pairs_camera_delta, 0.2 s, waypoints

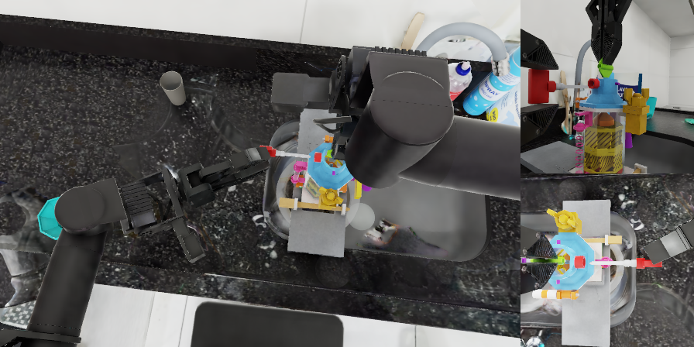R 140 -41 690, 0 30 95, 11 -95 30, 4. L 6 -27 743, 92 -38 13, 0 33 94, 41. Camera 884, 0 -31 -95

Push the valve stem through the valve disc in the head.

R: rotation rx=+0.0 ry=+0.0 rz=+0.0 grip=-4 | L: position x=+3 y=-2 z=-4 rotation rx=+0.6 ry=+0.3 rz=+0.1 grip=-15
